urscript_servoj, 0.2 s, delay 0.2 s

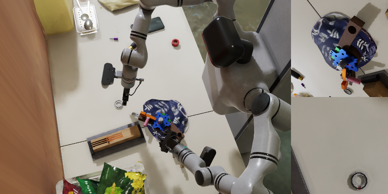R joints -96 -87 12 -68 -87 -58 -102, 386 -122 85, 13 -5 -99, -27 -96 1, 56. L joints -38 -53 172 107 149 -14 -68, 276 109 146, 26 -72 -64, 58 65 -49, 19. Camera 436 542 1385, -9 -44 -89, -98 21 0
servoj([-1.6687, -1.5178, 0.2063, -1.1910, -1.5197, -1.0037, -1.7731]) # right
rq_move(34) # right
servoj([-0.6704, -0.9216, 3.0034, 1.8738, 2.6058, -0.2450, -1.1906]) # left
rq_move(178) # left

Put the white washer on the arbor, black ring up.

servoj([-1.7294, -1.6518, 0.2102, -0.9139, -1.4913, -0.9757, -1.9657]) # right
rq_move(36) # right
servoj([-0.6698, -0.9222, 3.0024, 1.8735, 2.6060, -0.2459, -1.1898]) # left
rq_move(180) # left
